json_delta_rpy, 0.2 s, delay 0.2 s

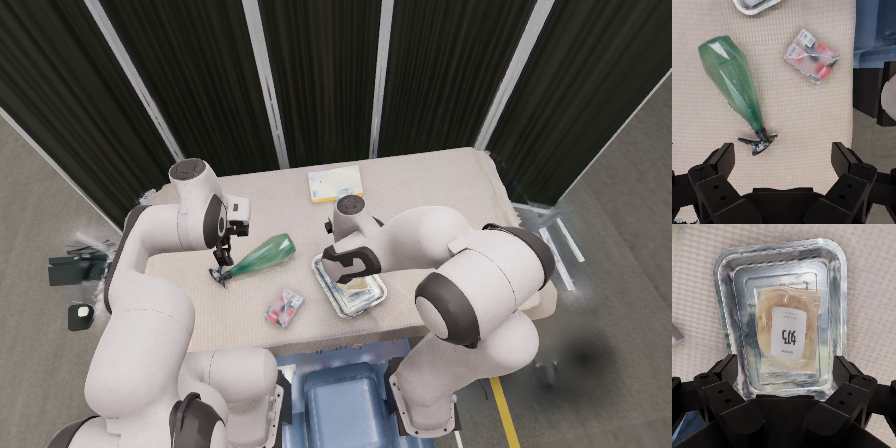R 343 -73 131, 0 1 -100, 31 -95 -1, 85. L 330 250 322, 0 2 -100, -100 2 0, 85. Camera -154 -16 1194, 52 -2 -85, -9 -100 -3

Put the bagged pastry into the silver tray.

{"right": {"position": {"x": -1.5, "y": -1.2, "z": -0.8}}}
